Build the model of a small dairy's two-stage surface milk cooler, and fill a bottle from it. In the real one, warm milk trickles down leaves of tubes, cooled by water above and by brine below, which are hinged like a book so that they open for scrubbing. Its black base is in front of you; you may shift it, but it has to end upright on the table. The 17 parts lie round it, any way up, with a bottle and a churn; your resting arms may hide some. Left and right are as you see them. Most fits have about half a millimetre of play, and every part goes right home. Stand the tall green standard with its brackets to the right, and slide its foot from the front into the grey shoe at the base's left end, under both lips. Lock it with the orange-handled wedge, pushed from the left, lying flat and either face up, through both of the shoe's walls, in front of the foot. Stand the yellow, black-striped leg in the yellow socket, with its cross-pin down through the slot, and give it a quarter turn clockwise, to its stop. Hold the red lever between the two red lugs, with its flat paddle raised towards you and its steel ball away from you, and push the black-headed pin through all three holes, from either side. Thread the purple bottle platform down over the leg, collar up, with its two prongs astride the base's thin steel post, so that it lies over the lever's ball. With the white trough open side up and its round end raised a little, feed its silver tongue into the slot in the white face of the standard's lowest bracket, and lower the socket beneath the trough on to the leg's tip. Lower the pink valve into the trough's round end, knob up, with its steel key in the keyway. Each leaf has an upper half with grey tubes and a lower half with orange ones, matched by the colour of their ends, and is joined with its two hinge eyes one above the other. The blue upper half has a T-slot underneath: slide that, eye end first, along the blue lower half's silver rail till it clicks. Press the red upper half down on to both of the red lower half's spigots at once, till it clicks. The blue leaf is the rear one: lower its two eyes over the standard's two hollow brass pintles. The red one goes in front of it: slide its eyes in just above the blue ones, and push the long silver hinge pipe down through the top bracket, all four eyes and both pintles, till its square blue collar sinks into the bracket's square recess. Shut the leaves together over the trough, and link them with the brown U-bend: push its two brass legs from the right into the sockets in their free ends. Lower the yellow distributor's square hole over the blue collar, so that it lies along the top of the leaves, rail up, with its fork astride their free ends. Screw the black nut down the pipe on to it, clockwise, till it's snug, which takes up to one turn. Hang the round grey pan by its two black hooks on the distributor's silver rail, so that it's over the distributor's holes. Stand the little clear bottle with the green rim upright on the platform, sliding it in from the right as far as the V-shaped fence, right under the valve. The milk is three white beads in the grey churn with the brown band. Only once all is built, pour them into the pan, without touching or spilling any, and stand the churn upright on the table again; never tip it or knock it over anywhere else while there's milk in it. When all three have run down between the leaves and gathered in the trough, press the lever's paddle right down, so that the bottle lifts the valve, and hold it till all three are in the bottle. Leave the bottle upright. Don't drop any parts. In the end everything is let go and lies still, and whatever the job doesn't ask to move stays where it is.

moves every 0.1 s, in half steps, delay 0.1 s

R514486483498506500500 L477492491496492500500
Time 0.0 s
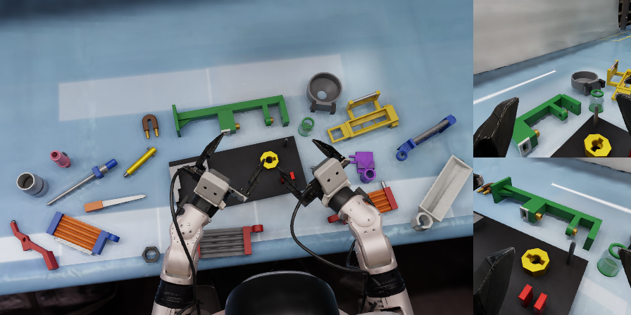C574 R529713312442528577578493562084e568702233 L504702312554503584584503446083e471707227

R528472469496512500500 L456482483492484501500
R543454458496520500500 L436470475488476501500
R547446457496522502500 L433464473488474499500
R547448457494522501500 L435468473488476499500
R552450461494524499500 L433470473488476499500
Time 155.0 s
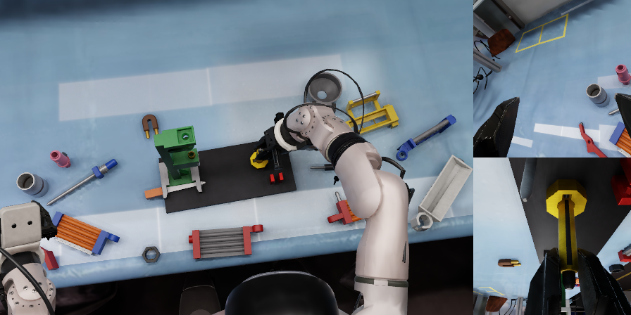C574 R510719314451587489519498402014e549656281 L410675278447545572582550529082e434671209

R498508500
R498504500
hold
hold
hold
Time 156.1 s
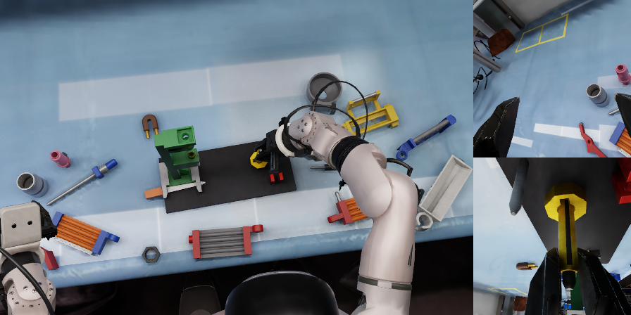C574 R510720314449586499498498400014e551652281 L410675278447545572582550529082e434671209

R500500500498542500490
R500500500498542500490
R500500500498542500490
R500500500498542500490
R500500500498542500490
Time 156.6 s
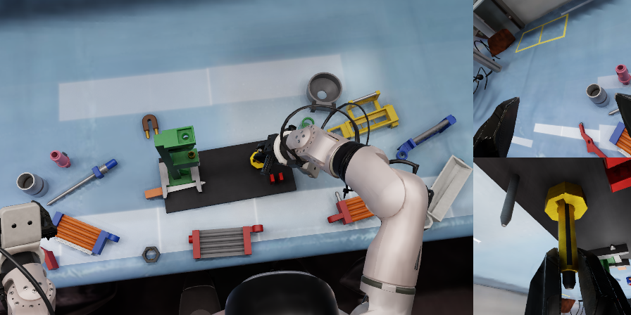C574 R510720315452586515467498406014e553649280 L410675278447545572582550529082e434671209

R500500500498542500490
R502500498500542502490
R502500498500540502490e512506499
R500500498498540502490
R502500500498542500490
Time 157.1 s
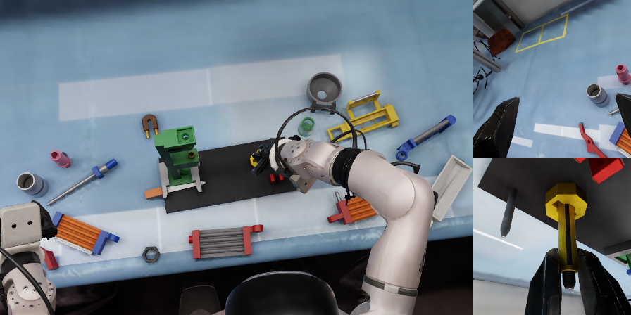C574 R510720315459586530440499420014e554648280 L410675278447545572582550529082e434671209

R502500498498542500490
R502500498498540500490
R502500498498540502490
R502500498498542502490
R502500498498542502490
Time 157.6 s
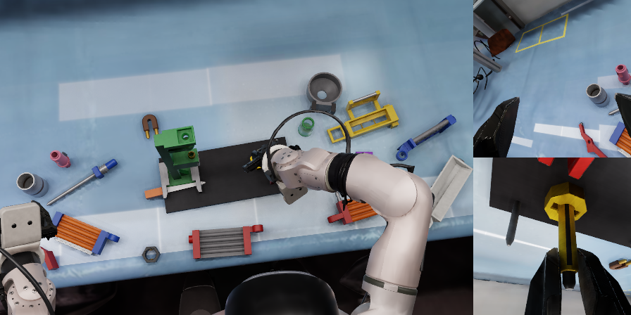C574 R511720316470586541418499443014e554650280 L410675278447545572582550529082e434671209

R502500498498542500490
R502500498498540500490
R504500498498540502490
R504500498498540502490
R502500498498542502490
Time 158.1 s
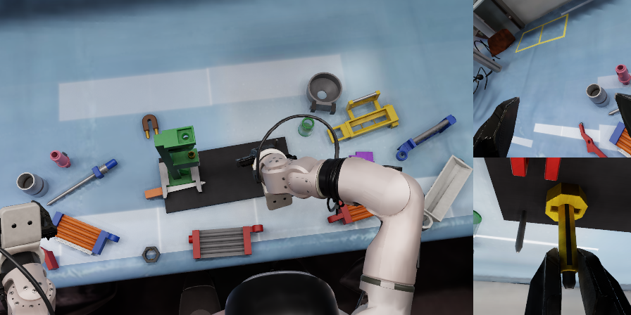C574 R511720316484586548404499471014e552652281 L410675278447545572582550529082e434671209

R502500498498538502490
R502500496498536502490
R502500496498524502490
R500500496498512502490
hold
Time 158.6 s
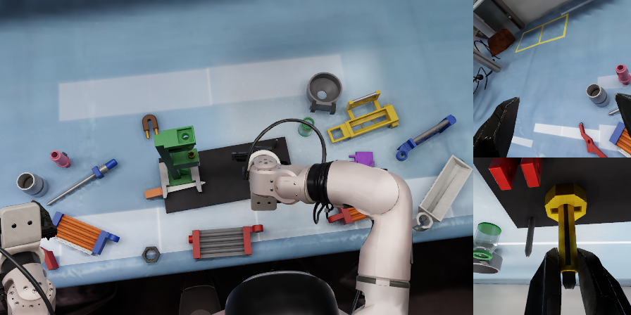C574 R512720316497586550400499495014e549654281 L410675278447545572582550529082e434671209

hold
hold
hold
hold
R500500498498498500516
R500500498500498500516
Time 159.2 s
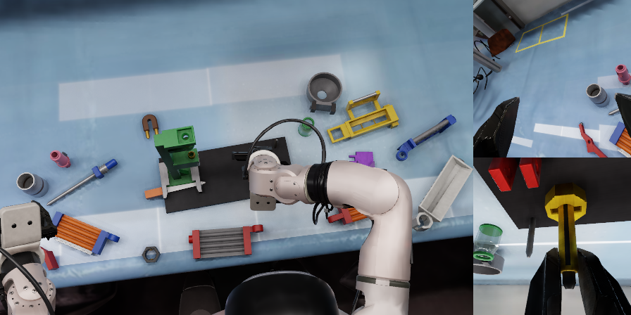C574 R512720316497587550400499496015e549655281 L410675278447545572582550529082e434671209

R500498500500498500512
R502498504
R503498506
R503498506
R502498502
